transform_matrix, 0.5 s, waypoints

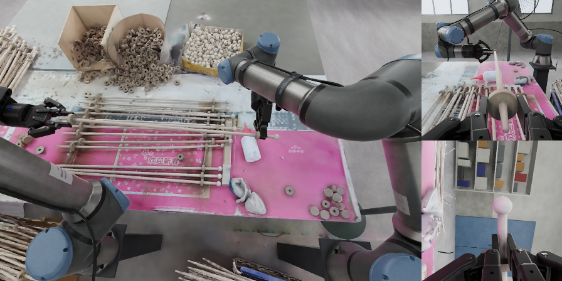R 376 -128 169, -100 1 0, 0 -12 99, 10. L 365 491 239, 2 -99 -12, -100 -2 1, 34. Camera 71 4 748, 43 6 -90, 7 -100 -4
right matrix: -0.008 -0.002 -1.000 0.376 -0.993 -0.118 0.009 -0.128 -0.118 0.993 -0.001 0.169; gripper: 0.010
left matrix: 0.008 -1.000 0.016 0.365 -0.119 -0.017 -0.993 0.491 0.993 0.006 -0.119 0.239; gripper: 0.034

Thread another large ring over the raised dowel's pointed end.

right matrix: -0.008 -0.002 -1.000 0.376 -0.993 -0.117 0.008 -0.127 -0.117 0.993 -0.001 0.169; gripper: 0.000
left matrix: 0.009 -1.000 0.016 0.363 -0.121 -0.017 -0.993 0.570 0.993 0.007 -0.121 0.236; gripper: 0.048
